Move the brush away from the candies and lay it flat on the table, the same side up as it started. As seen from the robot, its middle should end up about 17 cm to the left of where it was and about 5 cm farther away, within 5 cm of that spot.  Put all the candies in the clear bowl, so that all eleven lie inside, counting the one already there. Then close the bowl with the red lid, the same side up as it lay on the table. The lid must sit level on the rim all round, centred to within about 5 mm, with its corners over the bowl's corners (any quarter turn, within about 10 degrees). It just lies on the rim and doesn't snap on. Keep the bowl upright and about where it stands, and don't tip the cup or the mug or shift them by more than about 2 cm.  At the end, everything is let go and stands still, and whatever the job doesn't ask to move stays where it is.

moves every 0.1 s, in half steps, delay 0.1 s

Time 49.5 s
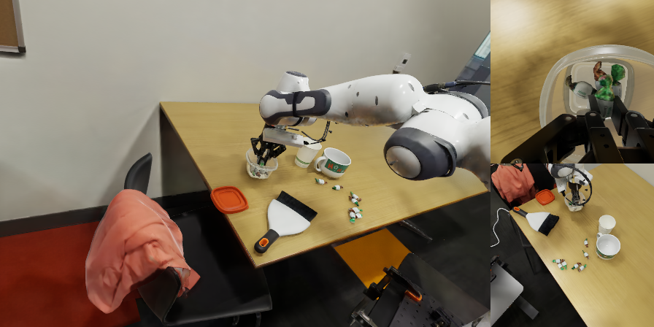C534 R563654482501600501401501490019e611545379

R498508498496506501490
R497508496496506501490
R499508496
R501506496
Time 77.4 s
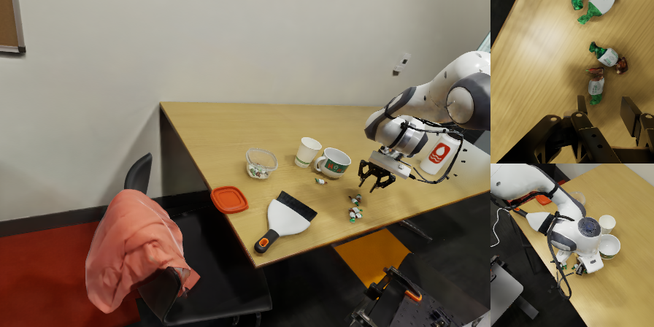C534 R670652478500600500412500548040e637518386

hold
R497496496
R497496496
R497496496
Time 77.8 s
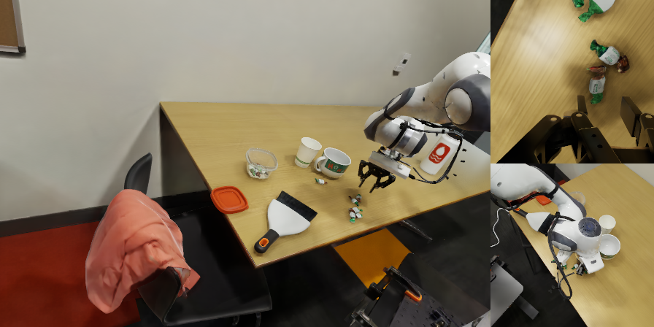C534 R670652478501600500412501548040e637519386

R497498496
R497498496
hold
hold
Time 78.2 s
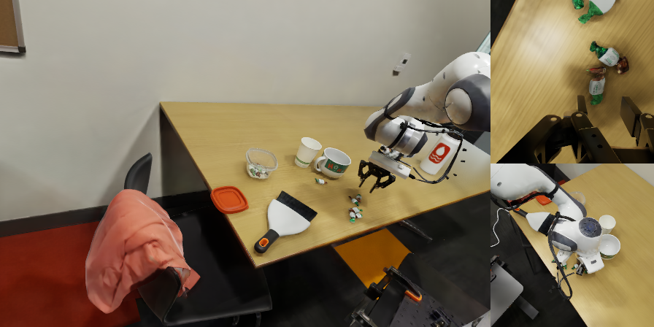C534 R669652478500600499412500548040e637519386

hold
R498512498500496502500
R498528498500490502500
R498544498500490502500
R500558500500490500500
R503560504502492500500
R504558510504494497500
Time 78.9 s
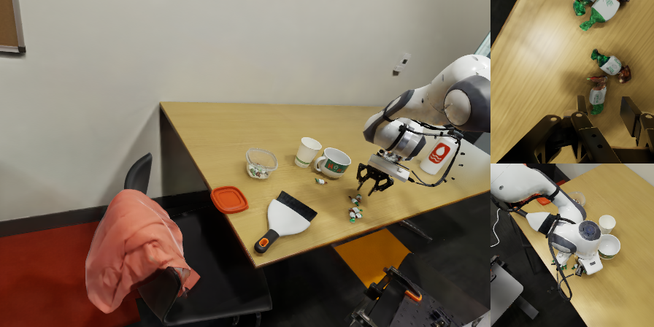C534 R669657476498600497411500546040e638521387

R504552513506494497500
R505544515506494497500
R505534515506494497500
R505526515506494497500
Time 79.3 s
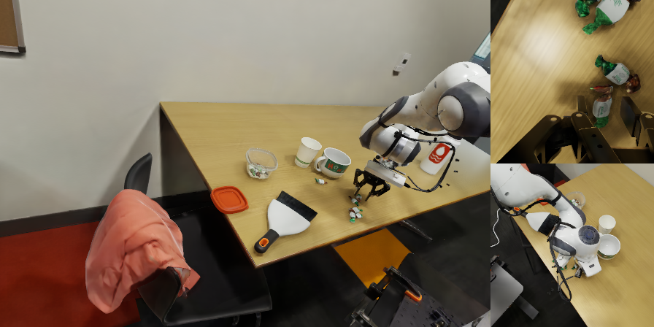C534 R669662476498600497411500546040e638524389

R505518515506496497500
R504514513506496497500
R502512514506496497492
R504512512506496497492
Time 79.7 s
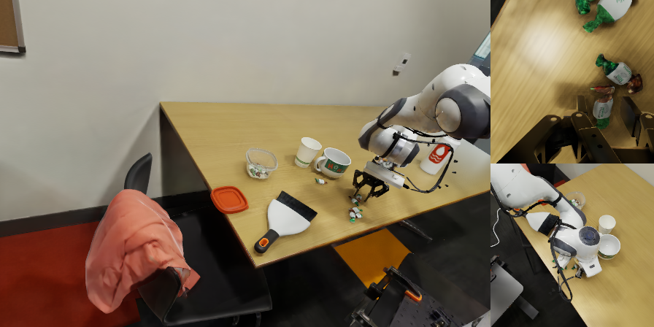C534 R669663476499600497411500545039e638525390

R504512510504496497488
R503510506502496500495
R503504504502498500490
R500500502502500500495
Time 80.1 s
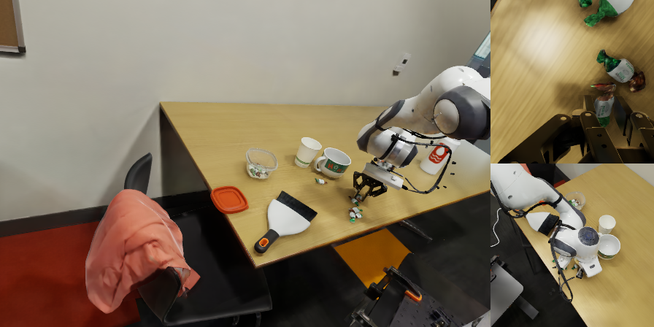C534 R669665477500600499410500544027e638526390

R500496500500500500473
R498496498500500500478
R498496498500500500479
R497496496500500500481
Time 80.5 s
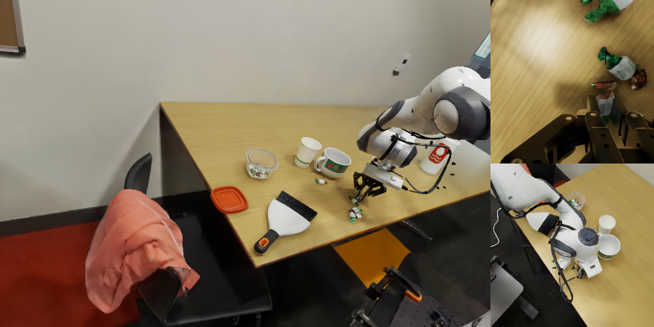C534 R670665478500600499410500544019e638526390

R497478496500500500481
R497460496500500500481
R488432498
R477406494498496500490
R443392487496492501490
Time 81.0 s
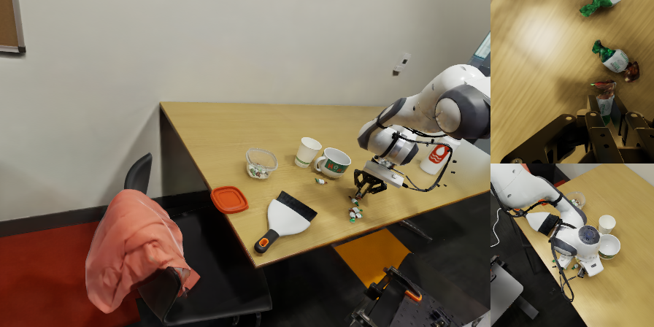C534 R668660481500600502410499543019e637523388

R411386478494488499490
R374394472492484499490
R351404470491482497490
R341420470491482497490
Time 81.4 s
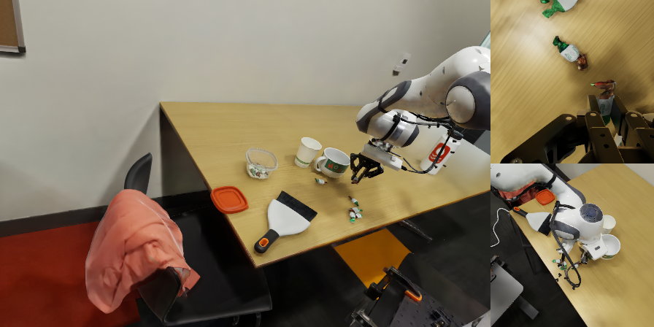C534 R651645483498600502406497533019e633516382

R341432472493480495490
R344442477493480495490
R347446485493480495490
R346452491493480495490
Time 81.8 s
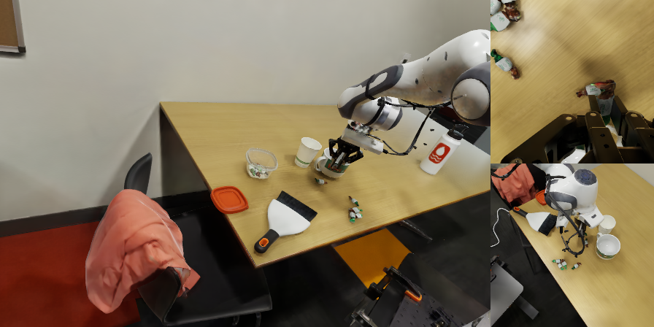C534 R621635481497600502402497518019e626513375

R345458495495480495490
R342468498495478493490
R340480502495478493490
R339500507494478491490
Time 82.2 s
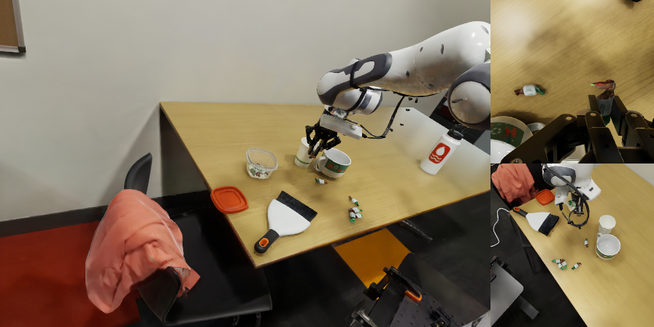C534 R597629481496600501400495506019e621515373

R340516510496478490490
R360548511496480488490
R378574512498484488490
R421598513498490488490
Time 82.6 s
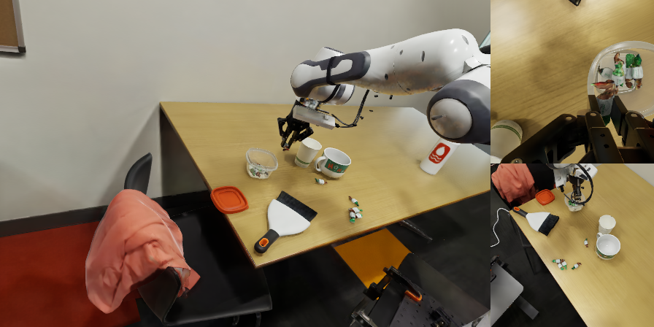C534 R573632481495600500400495493019e616524374

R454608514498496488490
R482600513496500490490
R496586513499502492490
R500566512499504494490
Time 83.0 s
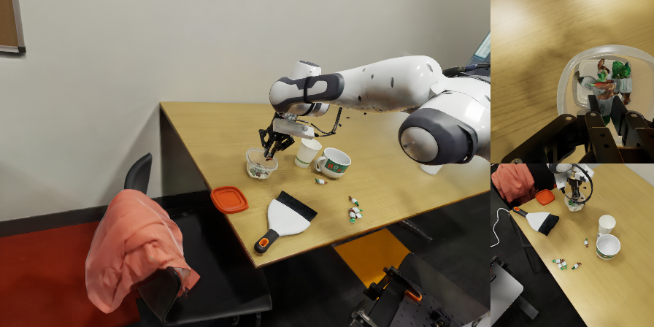C534 R567648481499600499401499489019e612538378

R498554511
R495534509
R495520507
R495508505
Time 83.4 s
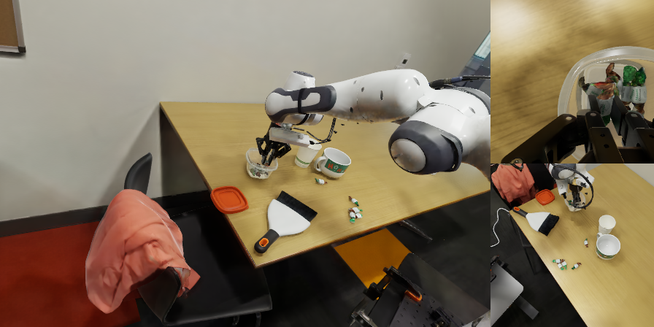C534 R567653482499600499401499489019e612542380

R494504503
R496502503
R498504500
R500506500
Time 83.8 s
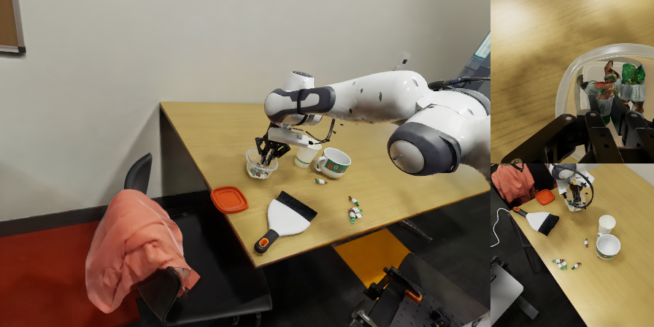C534 R566653482499600499400499491019e612543380

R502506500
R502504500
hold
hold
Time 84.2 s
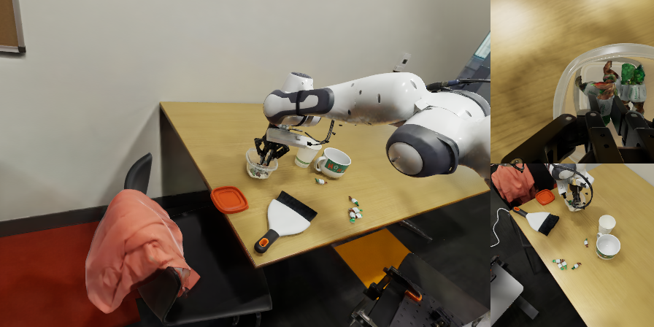C534 R566654482500600499400500492019e612544380

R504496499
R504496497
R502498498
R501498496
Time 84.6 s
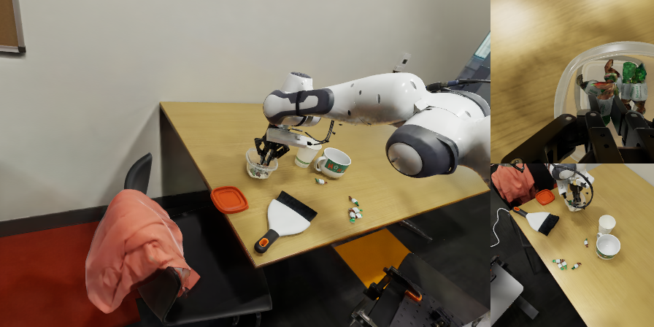C534 R567654483500600500400500492019e612544380

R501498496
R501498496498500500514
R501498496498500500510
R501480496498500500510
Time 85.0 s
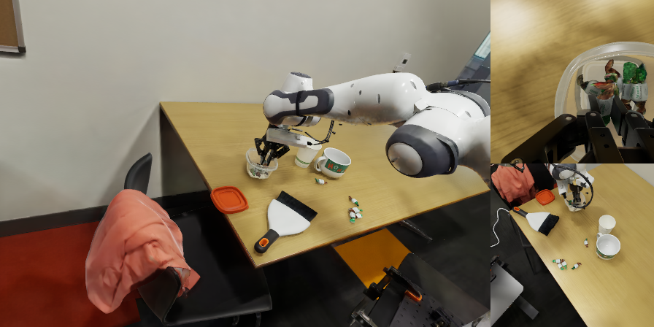C534 R567654483500600499400500492027e612544380

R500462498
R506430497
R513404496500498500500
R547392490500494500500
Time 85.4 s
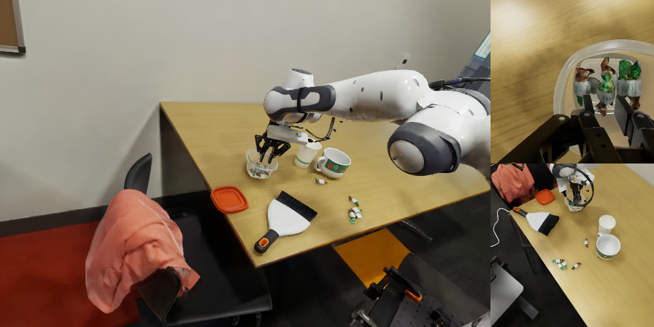C534 R566648484500600500400500491028e613540380

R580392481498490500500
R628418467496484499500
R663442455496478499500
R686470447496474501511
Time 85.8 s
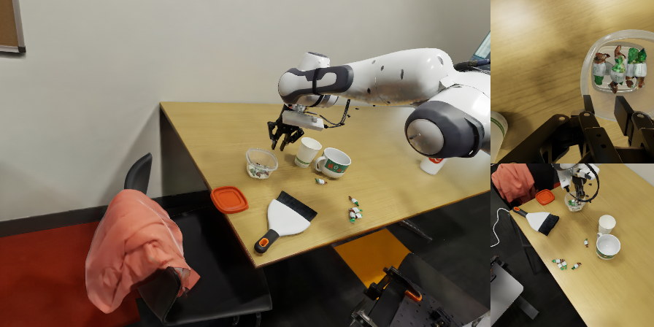C534 R583634485501600499401501485029e618527377

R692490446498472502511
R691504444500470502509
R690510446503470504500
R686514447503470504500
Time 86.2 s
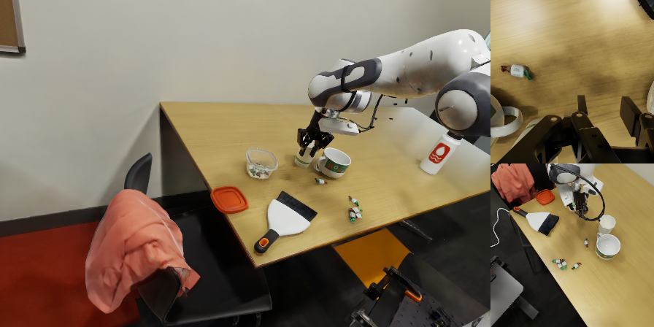C534 R607635481502600498403501474040e624516376

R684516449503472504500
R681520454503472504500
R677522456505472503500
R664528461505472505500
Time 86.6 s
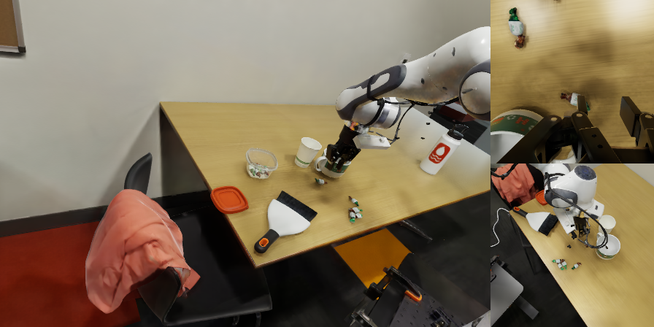C534 R636639477502600497408501462040e632510377

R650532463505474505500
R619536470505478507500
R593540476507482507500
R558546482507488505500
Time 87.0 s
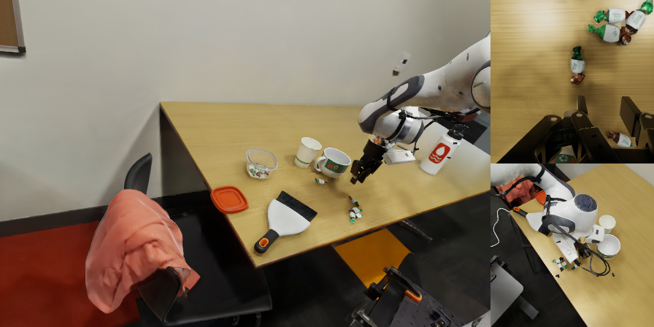C534 R657645473502600496412500452040e640509381

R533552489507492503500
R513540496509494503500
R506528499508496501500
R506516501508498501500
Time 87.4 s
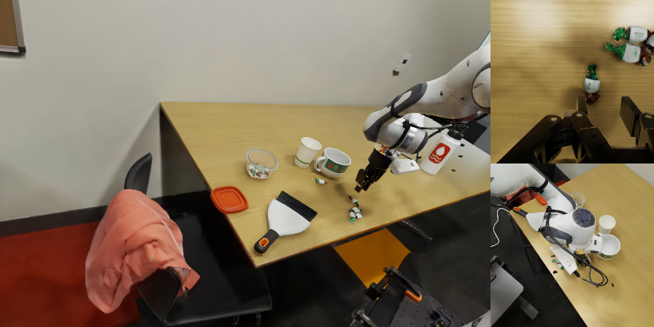C534 R661651471501600496414498450040e643511383

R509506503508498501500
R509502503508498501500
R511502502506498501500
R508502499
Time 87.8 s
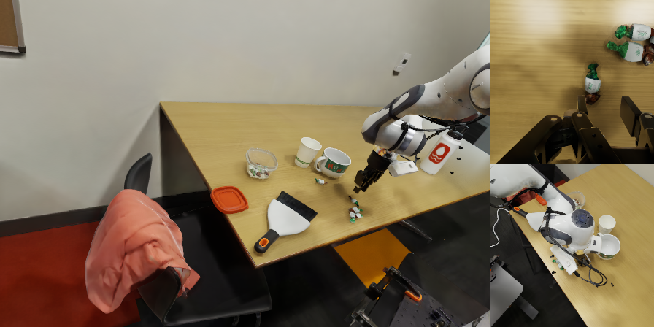C534 R661652472500600498414499449040e642511383

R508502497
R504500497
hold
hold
